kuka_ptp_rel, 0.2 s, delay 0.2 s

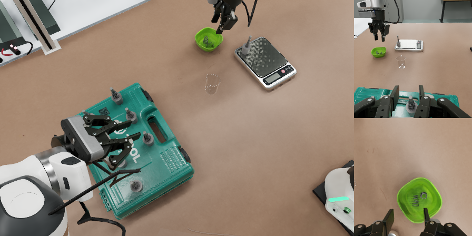R joints 4 29 -7 -103 19 131 -83, 657 -480 115, 7 22 -97, 94 -33 0, 52. L joints 23 64 -89 -132 -48 202 115, 409 -30 239, 6 -88 -47, -100 -7 0, 36. Camera 152 15 810, 36 -24 -90, -53 -85 1

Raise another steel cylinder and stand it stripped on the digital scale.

R: PTP_REL {A1 -0.22, A2 -0.24, A3 0.61, A4 -0.49, A5 0.66, A6 0.27, A7 -0.65}
L: GRIP(36.2)
